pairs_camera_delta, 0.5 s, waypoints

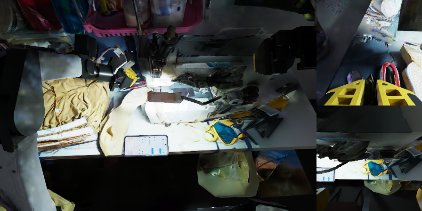R 249 -82 346, -6 2 100, 100 -4 6, 94. L -90 -103 651, 81 3 58, 30 83 -47, 12. Camera 649, 3 -50 -87

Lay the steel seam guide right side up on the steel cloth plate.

R: position x=+0 y=+0 z=+0 rotation rx=+0.0 ry=+0.0 rz=+0.1 | L: position x=-1 y=-1 z=+0 rotation rx=-0.1 ry=-0.4 rz=+0.2 grip=+15
